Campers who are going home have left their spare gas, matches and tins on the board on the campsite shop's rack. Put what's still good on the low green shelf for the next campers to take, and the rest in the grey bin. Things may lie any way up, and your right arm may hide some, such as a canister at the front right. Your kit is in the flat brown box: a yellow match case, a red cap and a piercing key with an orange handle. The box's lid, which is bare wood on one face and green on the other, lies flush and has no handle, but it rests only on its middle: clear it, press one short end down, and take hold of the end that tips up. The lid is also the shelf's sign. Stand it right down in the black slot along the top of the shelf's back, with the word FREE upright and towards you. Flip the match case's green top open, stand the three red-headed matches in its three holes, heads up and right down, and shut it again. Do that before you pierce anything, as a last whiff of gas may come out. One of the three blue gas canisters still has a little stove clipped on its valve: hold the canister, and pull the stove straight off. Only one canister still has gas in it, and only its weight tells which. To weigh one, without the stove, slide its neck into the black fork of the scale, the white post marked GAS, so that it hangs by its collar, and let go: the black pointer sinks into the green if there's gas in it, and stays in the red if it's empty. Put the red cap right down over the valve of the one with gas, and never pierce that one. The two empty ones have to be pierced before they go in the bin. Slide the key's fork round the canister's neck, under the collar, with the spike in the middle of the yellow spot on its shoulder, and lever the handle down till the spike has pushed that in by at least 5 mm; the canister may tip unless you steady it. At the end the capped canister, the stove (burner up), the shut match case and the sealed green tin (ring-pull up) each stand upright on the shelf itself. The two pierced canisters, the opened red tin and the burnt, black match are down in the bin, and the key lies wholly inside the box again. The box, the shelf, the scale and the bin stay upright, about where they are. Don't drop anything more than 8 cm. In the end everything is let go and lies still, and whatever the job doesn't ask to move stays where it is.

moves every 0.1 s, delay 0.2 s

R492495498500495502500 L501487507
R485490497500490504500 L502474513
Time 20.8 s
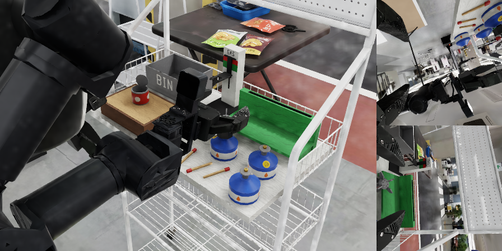C536 R527625455557510582581510442094e433607337 L460648421574507433483406471094e350619429

R483487495500489503500e524483467 L505467519
R490492497500494501500e527485469 L503479513e505506510
R487492497499492502500 L502479514503500498500e501506517
R480488496500487505500 L499475517505502498500
R483487495500489503500e524478474 L501475517505502497500
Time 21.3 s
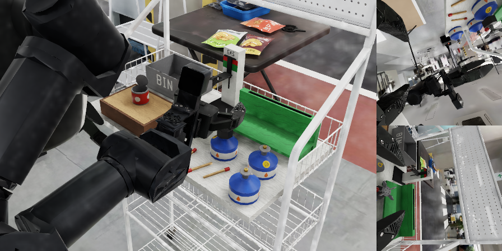C536 R521621454544513589588515454094e441601327 L461637426573507432482406472094e353621432

R483489494498488503500e530476473 L497476519509503496500
R479489494496485505500 L495475520513505493500
R485491495493485505500 L496476521516506492500
R491495496491486504500 L497479521518506493500e499499553
R496497497489487503500 L499483525518505496500e502495560
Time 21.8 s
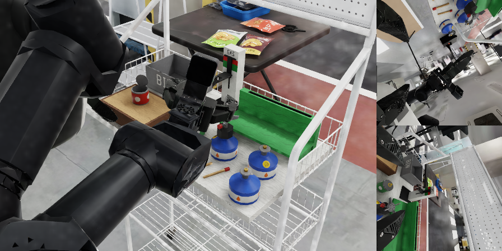C536 R511615451520519596594523476094e454591316 L460624435570512429473413459094e351624451

R499498498488487503500e556487494 L502488529518504498500
R501498498487488502500e560484498 L506493533519503500500
R503502496486490501500 L508497534519502502500e507478566
R503501497485493500500 L508498532518500505500e498465570
R503501497483495499500 L506500530518498507500
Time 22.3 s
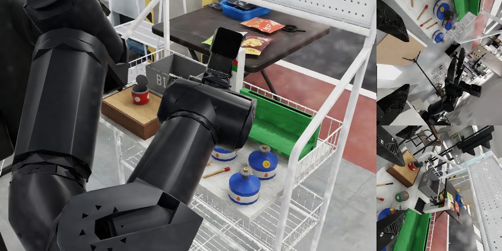C536 R507615450494541591596528494094e480584314 L461617449565533432466432435094e354620480

R502500497482495498500 L505499525516497509500
R503500498482496498500 L505499524516496510500e502448553
R507503498482498497500 L505501524516496510500e507450545
R509506498483499496500 L505503524516495510500
R515510500483502495500 L507505523514493510500
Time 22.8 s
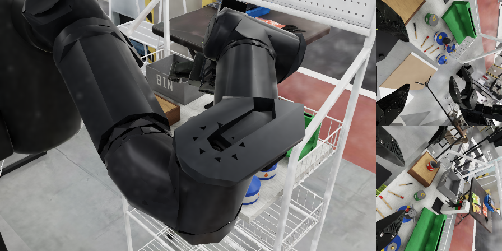C536 R507617448487568572596526493094e509570322 L464617464562561450480451415094e355599510

R519515500483504495500 L508508523514493510500
R522517501483505495500 L510511522514492511500
R523519501483505494500 L511512521513492510500
R521517501485505494500 L510513519512493509500
R516514500488504496500 L509511517510493508500
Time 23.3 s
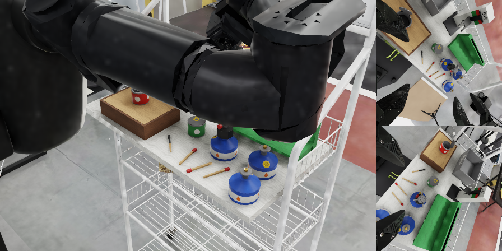C536 R516623448498588548598512482094e528552340 L468621477553582478501473404094e366586522

R512510500492503497500 L507508512507495507500
R508507500495502498500 L506507510506496505500e514482508
R504505499496501499500 L505506509506496504500e511479508
R503504499497501500500 L503505510506497504500
R503503500498501500500 L503504507504497503500
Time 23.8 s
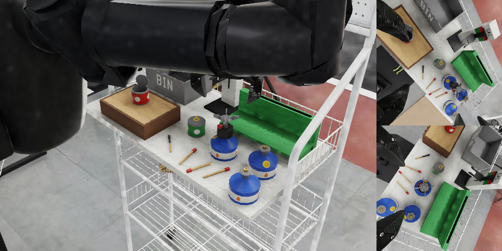C536 R522628448507594533597502476094e534544353 L472626485544590496514489402094e377581525

R503503500 L503503506503497503500
R501502500499501499500 L502502504502499502500e505480506
L503502504502499502500e504476507
L502502510505497502500
L502504506503498502500
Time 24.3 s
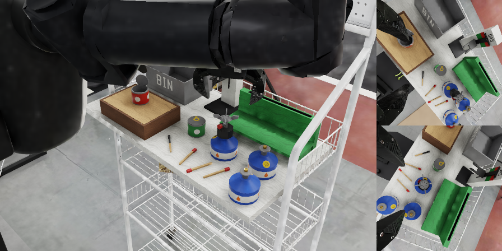C536 R524629449508595530597500474094e535543356 L474627487539592503518495402094e381575527

L501502502e504490502
Le501490502
L500499502
hold
hold
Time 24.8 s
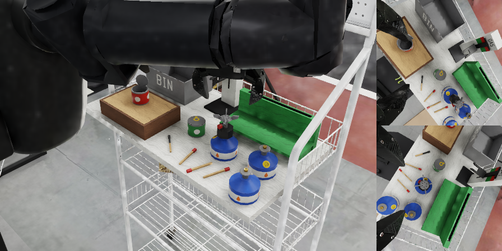C536 R524629448508595530597500474094e535543356 L474628490537593507521499402094e383570528

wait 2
L501505497503507501488
L503510493505515502488
L505512491505518503478
L505512494505517503483e520489499
L505512494505517502478e519489499
L505511495506517502484
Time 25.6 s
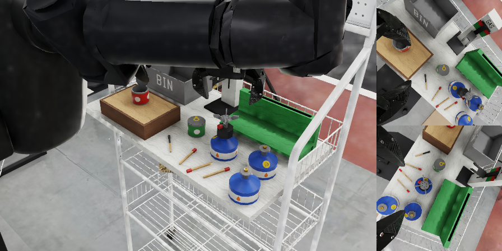C536 R524629448508595530597500474094e535543356 L475632486535593505500506400078e389570528

L504512493505517503478
L505511493505518502484
L505511493505518502478
L505511492505517502484
L505512491505517502474
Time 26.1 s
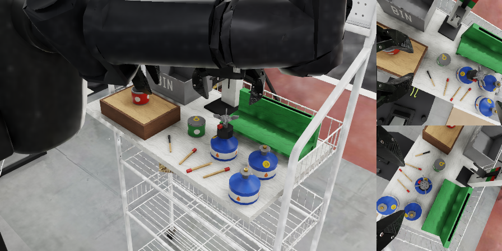C536 R524629448508595530597500474094e535543356 L478638483533594503467514407048e399568526

L505512491504517503480e518496494
L505512491504517503487e517493494
L505510495506518502494
L503511492506518502500
L504511490505518502500e511488497
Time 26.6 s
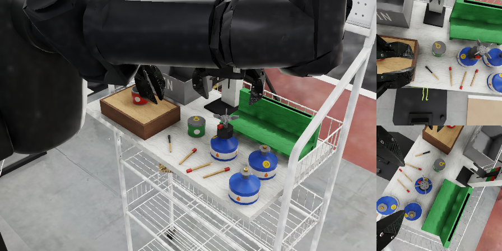C536 R524629448508595530597500474094e535543356 L480645479529596501439519423021e408568523

L503512491505518502500e512472499
L504511496507518501500
L502512496506518502500
L502512494506518503500
L502512497506517503500e517473490
